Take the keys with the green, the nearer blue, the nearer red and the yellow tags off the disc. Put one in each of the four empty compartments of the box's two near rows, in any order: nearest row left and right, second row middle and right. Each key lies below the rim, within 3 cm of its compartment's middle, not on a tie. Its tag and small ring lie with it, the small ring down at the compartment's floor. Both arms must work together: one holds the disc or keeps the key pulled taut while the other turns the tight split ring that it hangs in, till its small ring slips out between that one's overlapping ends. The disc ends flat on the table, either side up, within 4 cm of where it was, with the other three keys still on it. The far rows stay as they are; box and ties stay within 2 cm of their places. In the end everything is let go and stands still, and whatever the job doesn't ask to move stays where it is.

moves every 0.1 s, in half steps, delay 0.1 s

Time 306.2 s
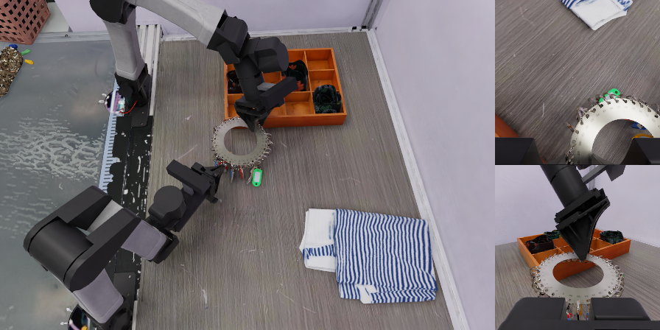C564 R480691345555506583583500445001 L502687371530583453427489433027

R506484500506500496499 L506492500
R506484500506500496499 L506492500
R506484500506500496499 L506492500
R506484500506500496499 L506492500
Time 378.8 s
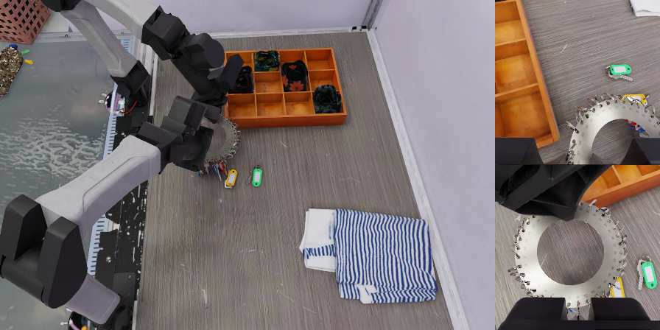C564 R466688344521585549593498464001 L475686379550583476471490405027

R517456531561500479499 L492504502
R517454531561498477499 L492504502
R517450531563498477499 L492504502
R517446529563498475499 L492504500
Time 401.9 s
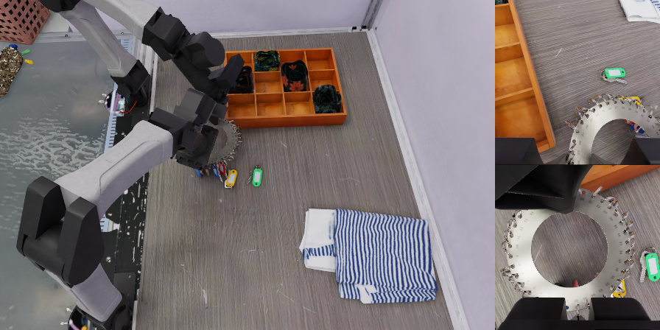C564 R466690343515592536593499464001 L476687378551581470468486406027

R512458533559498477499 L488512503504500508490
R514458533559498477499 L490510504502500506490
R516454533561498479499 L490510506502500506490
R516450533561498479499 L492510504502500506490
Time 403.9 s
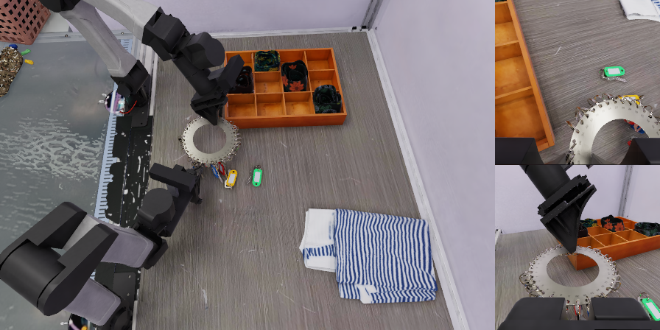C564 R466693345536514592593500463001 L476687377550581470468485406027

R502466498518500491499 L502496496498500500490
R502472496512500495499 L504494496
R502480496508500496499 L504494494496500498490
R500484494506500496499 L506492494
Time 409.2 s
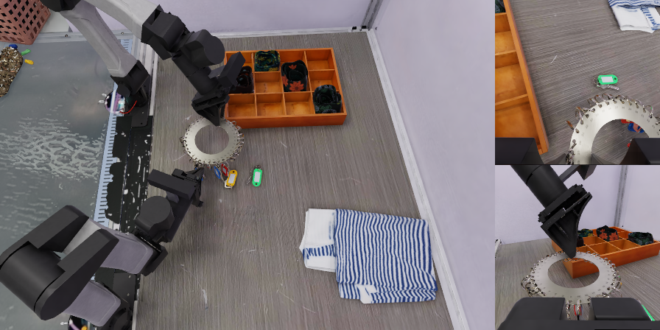C564 R468688342538507592593501462001 L477684375552579468469483407027

R505390516535496474499 L453570526515506529490
R505388516535496474499 L451576526511506529490
R505390516535498474499 L451580526507504530490
R505400516533498476499 L453578524501504528490
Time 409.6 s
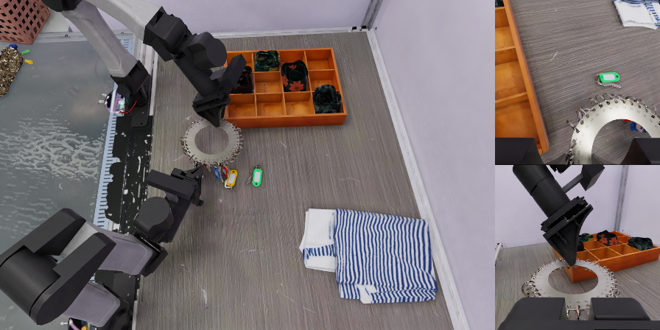C564 R468685342537503593593500463001 L477686375550581468469482406027

R507418512527500479499 L461570520499504524490
R509422512525500481499 L463570520497504524490
R507426512525500481499 L463572520499504522490
R508426510525500481499 L463572520499504522490
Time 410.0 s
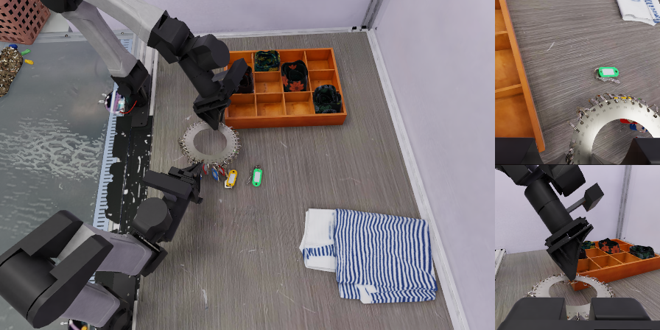C564 R467683343536500593593499464001 L476690375546580462471473408027

R510424510525500481499 L465570520499502522490
R510428510523502481499 L467562522503502520490
R510430510523502483499 L467556524509502516490
R510456506515502489499 L477540521510500510490
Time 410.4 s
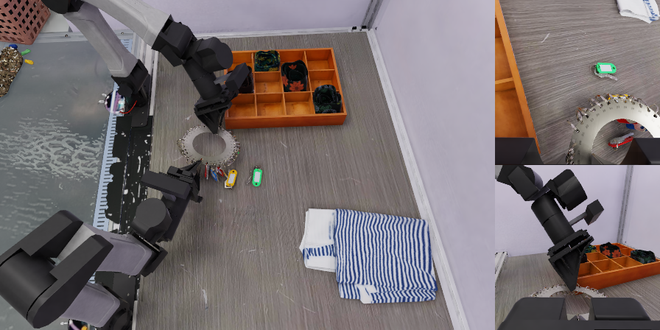C564 R467681343535497594594499465001 L475693374542579456471466411027

R508480504506502494499 L483532517506500508490
R506498500500502498499 L489524512502500504490
R504512498494502502499 L494518508500500502490
R504518498492502504499 L496516508
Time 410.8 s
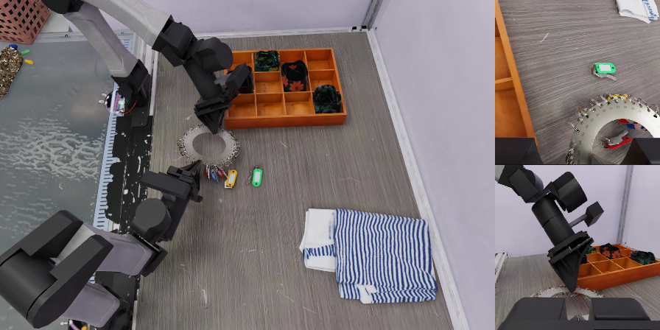C564 R467681343535496594594498465001 L475693374542579455471465411027

R502528496490502506499 L498512504498498500490
R500538494486502507499 L500508502
R500544492484502509499 L502506500496498500490
R498550492483502511499 L500504498494500500490
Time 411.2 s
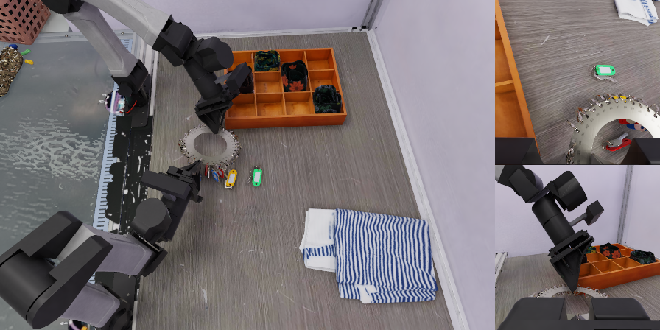C564 R467681343535497594594499465001 L476693374543578455471465411027

R498546492484502509499 L500504498
R498550490484502509499 L502500496494500498490
R497556488481502511499 L502498492492500498490
R495560488479502513499 L504496492490500498490
R495562488477502513499 L504494490490500498490
R495562488479502513499 L504494490490500498490
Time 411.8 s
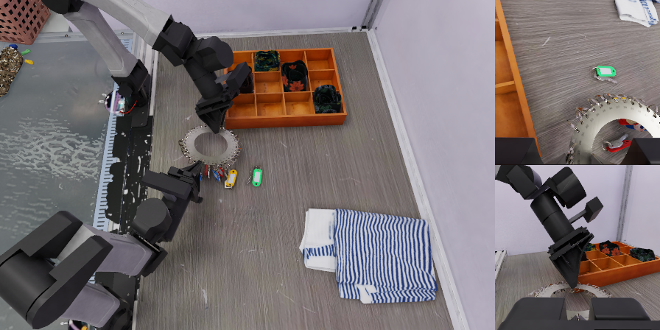C564 R467682343535498594594499465001 L476693374544578455472465411027

R495560488479502513499 L504496490490502498490
R495558488479502513499 L504496490490502498490
R495558488479502513499 L504496490490502498490
R495558488479502511499 L502496490490502498490
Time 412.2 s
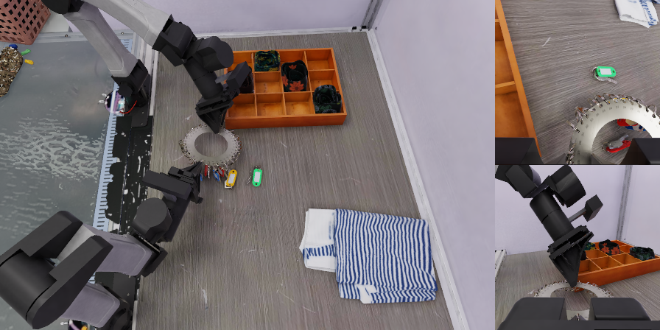C564 R467683343535499594594499465001 L476693374544578455472465411027

R494556490481502511499 L502496490492502498490
R492554490481500511499 L500498492492502498490
R492556490481500511499 L500498492492502498490
R492556490481500511499 L498498492492502498490
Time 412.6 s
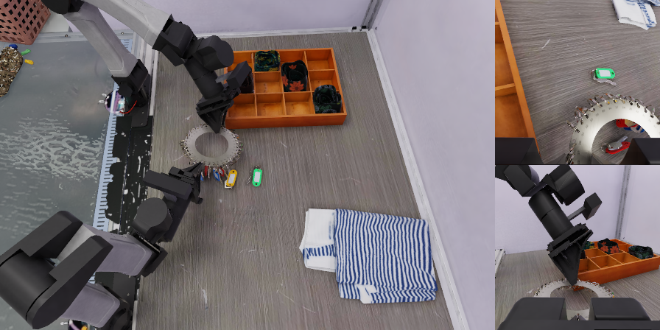C564 R468683343536499593593499464001 L477692374545577455471464411027

R492556490481500511499 L498498492494502500490
R492554490481500511499 L498500492494502500490
R492554490481500511499 L498500492494502500490
R492554490481500511499 L498500492494502500490
R492556490481500511499 L498500492494502500490
R492554490481500511499 L498500492494502500490
R492554490481500511499 L498500492494502500490
R492554490481500511499 L498500494494502500490
R492552490481500511499 L498498494
R494552490481500511499 L498498496
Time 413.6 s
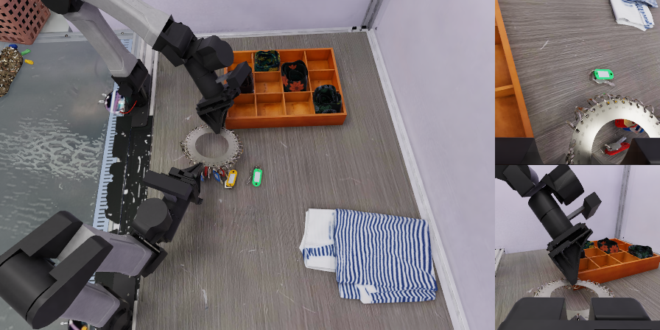C564 R468683342536500593593499464001 L477692374545576453471463412027

R494550492483500511499 L496498496
R494544492486500509499 L496498498
R494544492486500509499 L496498498
R494542492486500509499 L496500498
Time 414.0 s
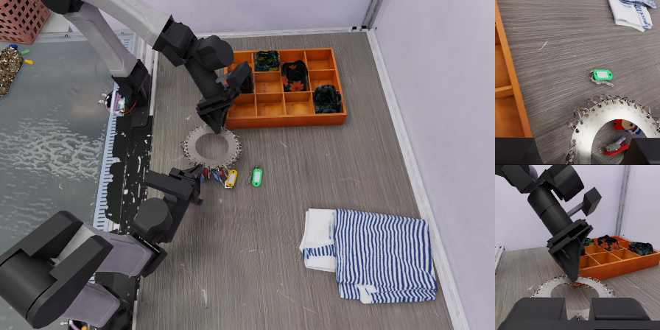C564 R467684342536502593593499464001 L477692373545576453470463412027

R494542492486500509499 L496500498
R494542494486500509499 L496500498
R494540494486500509499 L496500498
R496540494486500509499 L496498498
R496540494486500507499
R496538494488500507499
R496536494488500507499
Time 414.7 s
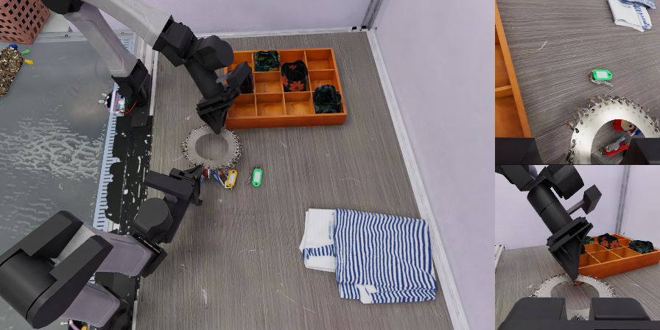C564 R467685342536503593593500464001 L477692373545576453471462412027

R496536494488500507499
R496536494488500507499
R496536494488500507499
R496536494488500507499
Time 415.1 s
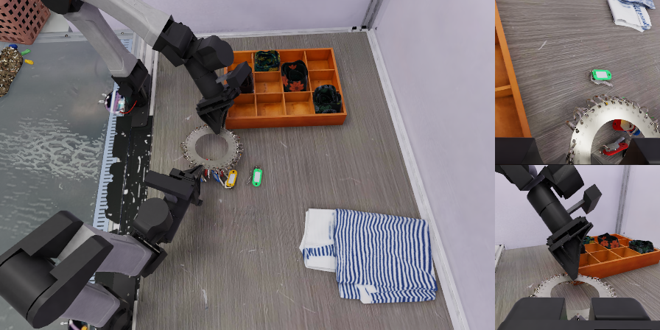C564 R467685342536503593593500464001 L477692373545575452471462412024

R496530494490500506499 L498500502500500500479
R504492504 L494508502504500502494
R504480508506500496499 L496510504506500502495
R506478508508500494499 L496510506506500502495
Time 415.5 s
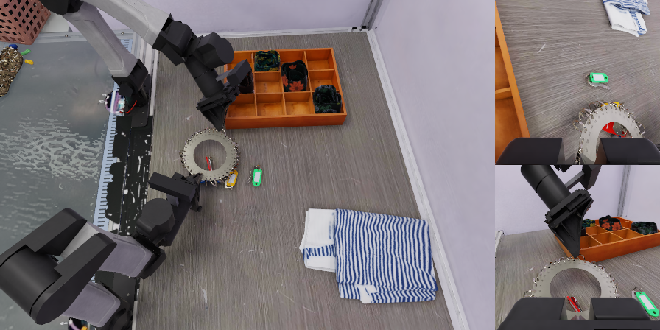C564 R466693340536513592593502464001 L477691373546574450471460413005

R506476508508500494499 L496510506506500502496
R506474508508500494499 L496510506506500500496
R506472510508500494499 L496510506506500500496
R506472510510500492499 L496510506508500500496
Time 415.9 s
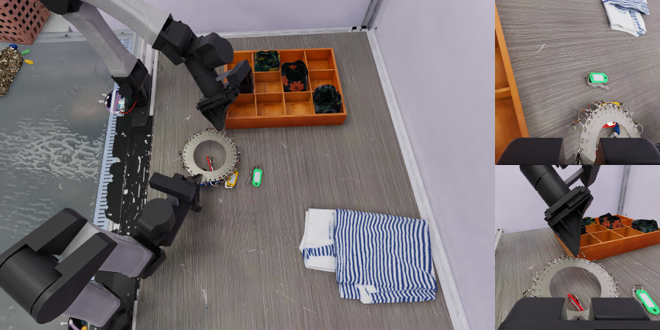C564 R466693340536514592593502464001 L477691373546574450471459413005

R506470510510500492499 L496512508508500502496
R506470510510500492499 L498512508508500502496
R506468510510500492499 L498512508508500502496
R506468510510500492499 L498512508508500502496
R506468510510500492499 L498512508508500502496
R506468510510500492499 L498512508508500502496
R506468510510500492499 L498512508508500502496
R506468510510500492499 L498512508508500502496
R506470510510500492499 L498510508508500502496
R506470510510500492499 L498510508506500502496
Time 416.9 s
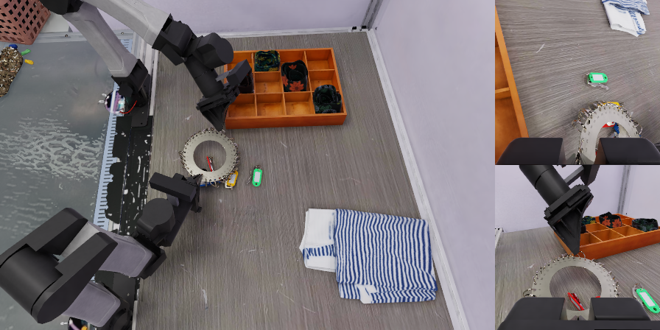C564 R466694340536515592593502464001 L477691373546574450471460413005

R506470508510500492499 L498506506
R506472508510500492499 L498506506
R506472508510500494499 L498506506
R506472508510500494499 L498506506
R506472508508500494499 L498504504
R506472508508500494499 L498506504
R506472508508500494499 L498504504
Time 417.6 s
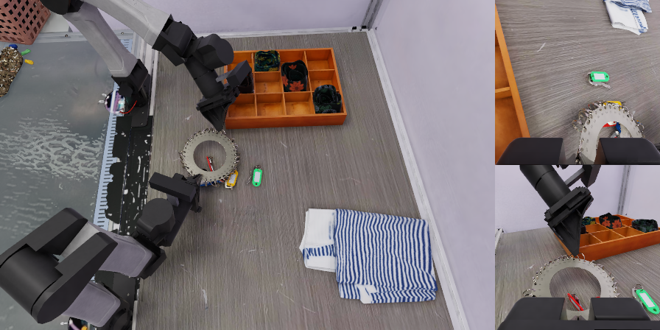C564 R466693340536514592593502464001 L477692373545574451471461413005

R506474508508500494499 L498504504
R506476508508500494499 L498504504
R506478508508500494499 L498504504
R506478508508500494499 L498504504
R504460508502500498499 L498486502
R504442508496502500499 L498468500
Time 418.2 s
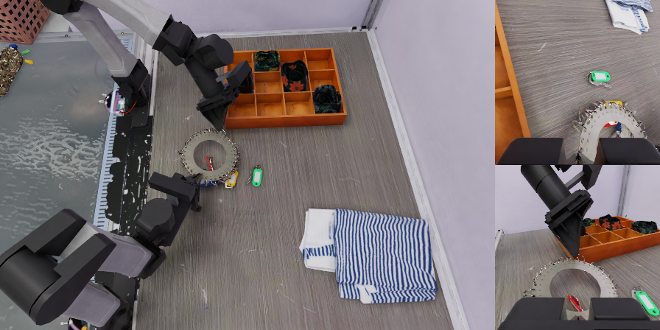C564 R466693340536514592593502464001 L477692373545575452471461413004

R504430506490502502499 L500450498
R504438504482504505499 L502438496500502498496
R498466500473502513499 L498434492
R492486496465502518499 L494432490496506500496
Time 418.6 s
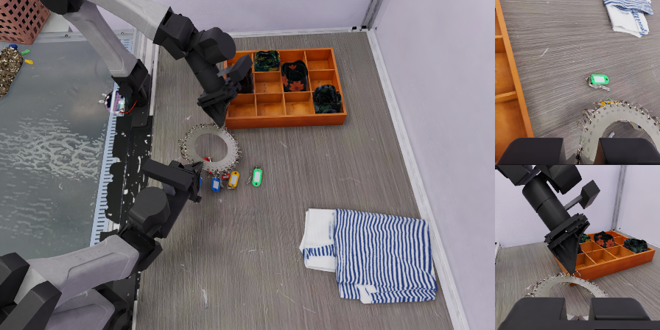C564 R468677341539511591592499461001 L478686374545576454472463411004

R493506470465500518499 L496446466496506500496
R495516446465500518499 L497458440496506500496
R496530422465500518499 L500474416494506500496
R500532410465500518499 L506484404492502502496
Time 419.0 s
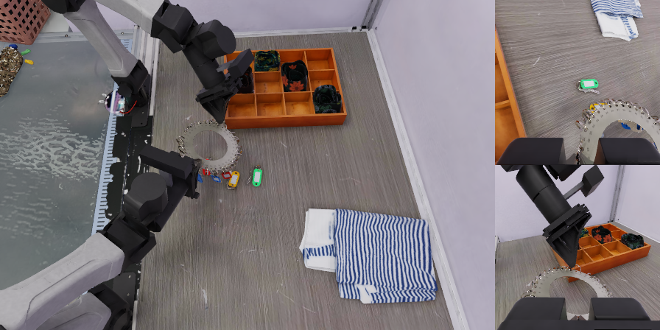C564 R469672337540523589591499460001 L479680369544577454468465412004

R498530410469498519499 L515486401490498502496
R496522412471496517499 L527484401490494498496
R494516416481492513499 L535480402490492494496
R492514416488492509499 L539478404490492492497
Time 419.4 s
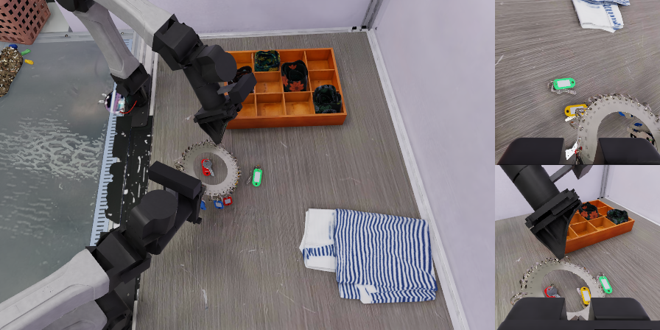C564 R472674322542538583589499455001 L477681355538579452465464413004

R488512415494490508499 L539478404492492492497
R486512419496490508499 L539480404492492492497
R484516421496488508499 L536484406492492494497
R482518423498486508499 L534486408494492494497
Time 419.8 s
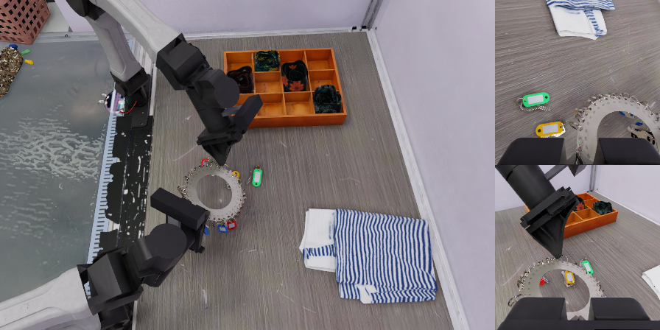C564 R474674306545540580588498452001 L480680339539578451464464414004

R481516425500486508499 L532486407494492494497
R481506427502484506499 L532484407494492494497
R483498431504482504499 L530486409494492494497
R483498433504480504499 L530488409494490496497
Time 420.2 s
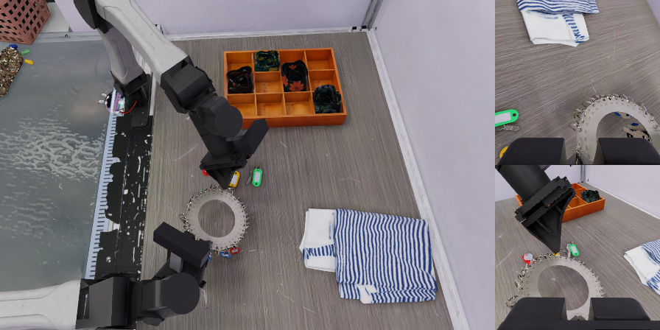C564 R476676290546543578586499449001 L483680324538577450462463415004

R483506445506480504499 L530496423496490496497
R480512457508480502499 L527502433496490498497
R478524495508480502499 L523516473498490498497
R479530525510484500499 L524524501498490498497
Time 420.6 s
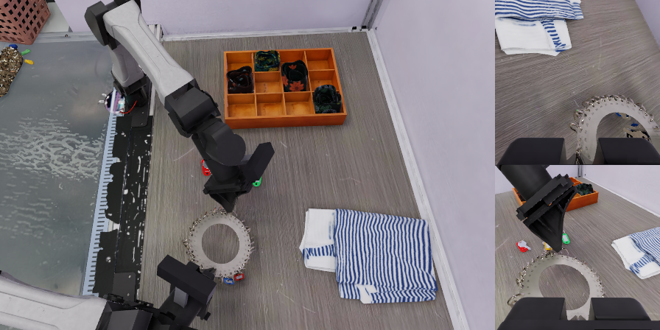C564 R478677278544545578587499451001 L485682311539577449462463415004

R486534541508488500499 L525528521498492496497
R490542548510492502499 L527534525494492496497
R500542542510496506499 L529530523492494494497
R506544536508500506499 L531522519490496492497
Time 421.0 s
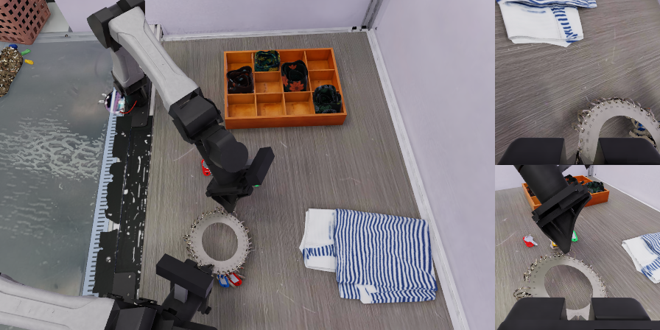C564 R476683282539543581590498457001 L485689315538580453465465413004

R512544533506502504499 L531516515488498489497
R513546531506504504499 L531516515488500489497
R513546529506504506499 L527514515488500489497
R513544527504504506499 L525512513488500489497
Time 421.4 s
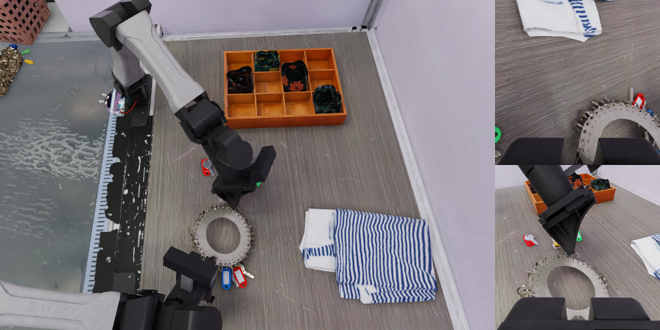C564 R477689288538542582591499459001 L488696320539580454466466412004

R509532516504506504499 L522500505488500491497
R507530512502506504499 L520496499488500491497
R504532508502504504499 L516498497488502491497
R500536510502502506499 L512504499490502494497
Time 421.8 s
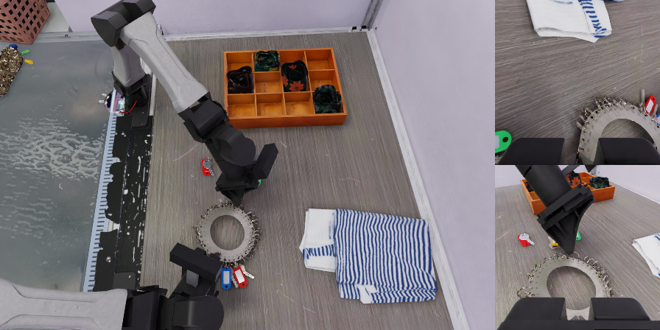C564 R479693290539541582591498458001 L490700323540579454466466412004

R495536512502502508499 L508506498490502496497
R494534510502502508499 L508506498490502498497
R492534510502502510499 L506508498490502498497
R492534510502502510499 L504510498492502498497
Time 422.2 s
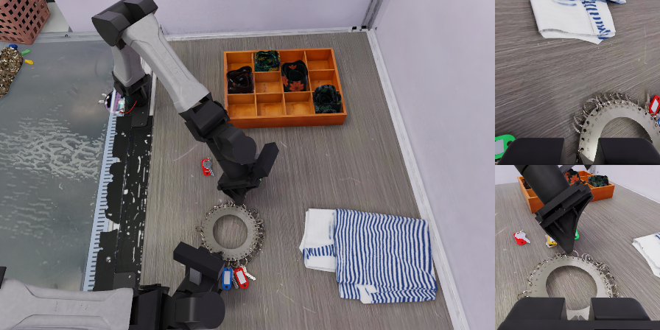C564 R481696291540541582590497457001 L491701324542578453466465413004

R490536510502502510499 L502514498494502498497
R488532509502502510499 L500512498494502500497
R484528507501502512499 L500510496494502500497
R484524505501502512499 L500508496494502502497
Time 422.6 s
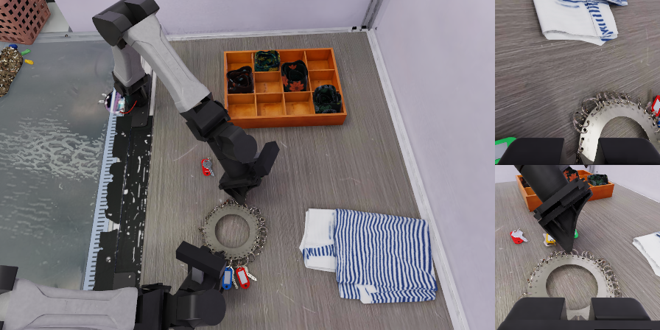C564 R481698292541540582590496457001 L492702325543577452466465413004

R484522503501500512499 L498506494494502502497
R482522503501500512499 L498506494494502502497
R482522503501500512499 L496506492494504502497
R482522503501500512499 L496506494494502502497
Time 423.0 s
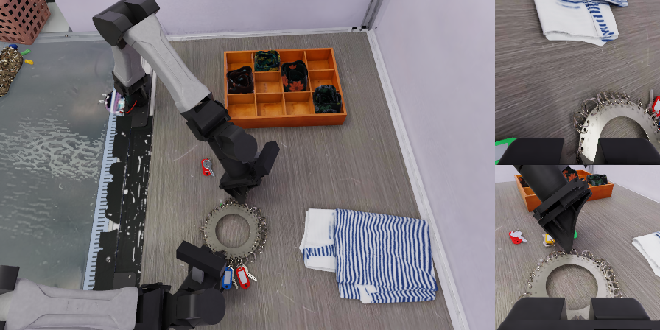C564 R482698292541540582590496457001 L492702325543577452466465413004

R482522503501500512499 L496506492494502502497
R482522503501500512499 L496506492494502502497
R482522503501500512499 L496506494494502502497
R482522503501500512499 L498506494494502502497
R482520503501500512499 L498506494494502502497
R480518503501500512499 L498506494494502502497
R480518501501500512499 L496506494494502502497
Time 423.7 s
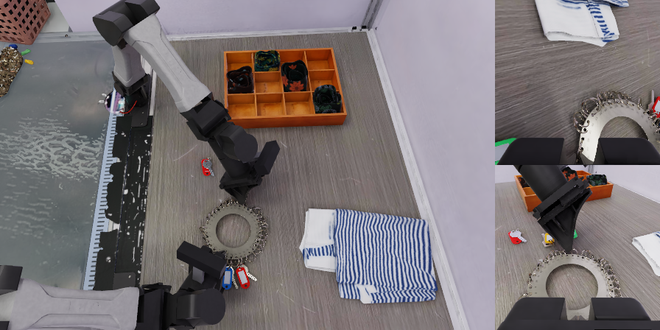C564 R482699292541540582590496456001 L492702325543577452466465413004

R482516501499500512499 L496506494494502502497
R482516501499500512499 L496506492
R482516501499500512499 L496506494
R482516501499500512499 L496506494
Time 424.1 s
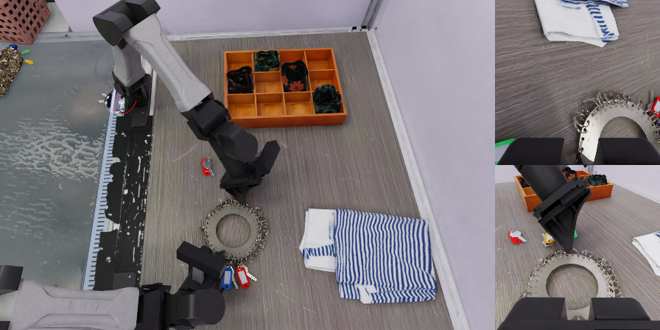C564 R482699292542540582590496456001 L492703325543576452466464413004

R482516501499500512499 L496506494
R482516501499500512499 L496506494
R482516501499500512499 L496506494
R482516501499500512499 L496506494
R484514501499500512499 L496506496
R484514501500498510499 L494504496
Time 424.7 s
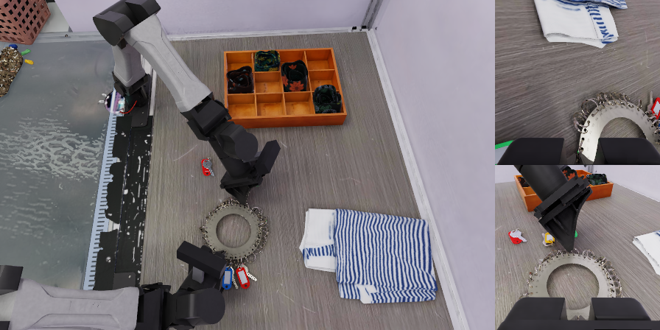C564 R482699293541540582590497456001 L493703325543575451465464413004

R484514501500498510499 L494504496
R486512499500500510499 L494504496
R486512499500500510499 L494504496
R486512499500498510499 L494504496
R486512499500498510499 L494504496
R486512501500498508499 L494504496
R488510501500500508499 L494504496
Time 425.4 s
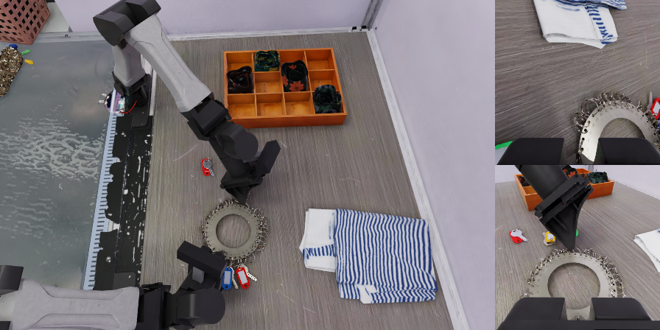C564 R481699293541541582590498456001 L493703325543575451465463414004

R492504502 L494504498
R492504502 L494504498
R492504500 L494504500
R492504502 L494504498
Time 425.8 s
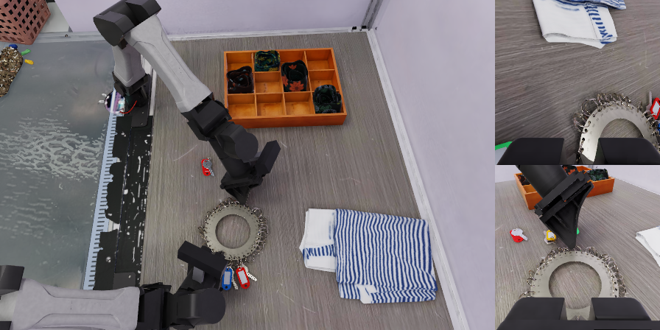C564 R481700293540542582590500456001 L493703324543575450465463414004

R492504502 L494504498
R492504500 L494504498
R492482490502498502514 L494486506500502502540
R493460480502498502511 L493468512500502502540
R489444471494502508509 L499454524508512500535
R499426468484506503495 L510440539518520499514
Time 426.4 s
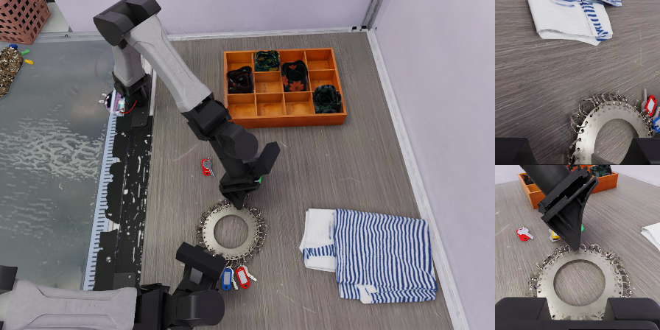C564 R477700292537544582590506456013 L491703324540575448464460415040

R501418470474508503500 L520428547526530495500
R494430468466514506500 L528424553530538491500
R486442463459516512500 L521452559536542494500
R482448463457518516500 L507486562542546498500
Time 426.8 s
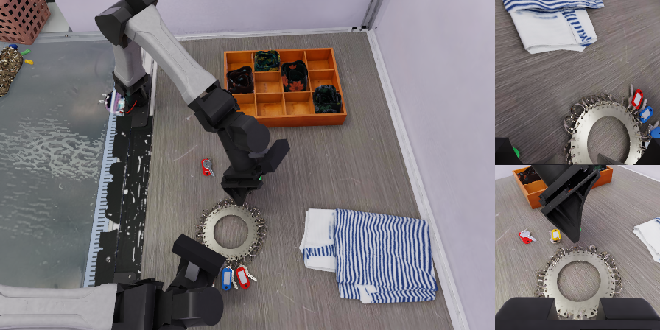C564 R475689289537554575588506453010 L494693324533577446452465420047

R484446459457522516500 L499512562546548502500
R486444457457524516500 L495522566548548504500
R486442455457526514500 L499514566548548502500
R488440455457526512500 L503502564544548498500
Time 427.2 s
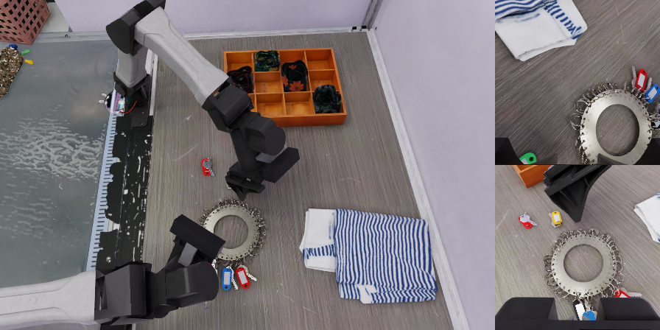C564 R470683285532573560584506447010 L496693327521585451434475429047

R498456464468522506500 L507496562542548496500
R507470472480516499500 L507494564542548498500
R513480479490512496500 L509496564544550498500
R521478487496508490500 L509496566544550498500
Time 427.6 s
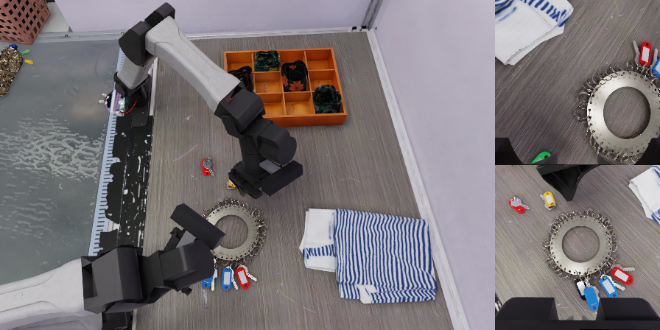C564 R466679281529584545580505440010 L497694330511591459419485443047

R528474495501506486500 L507496570546550498500
R532470499503504482500 L507494570546550496500
R534470502503502482500 L509492570546550496500
R534470502503502482500 L511490573546550496500
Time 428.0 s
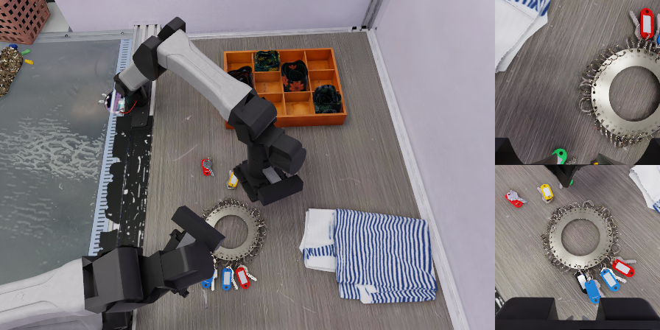C564 R465679280527586543579506439010 L499695333503595470408491461047

R534470502503502482500 L507488564538538496500
R534470502503502482500 L503486560538538496500
R534470502503502482500 L505484558538540496500
R534468502503502482500 L510482551534536496500
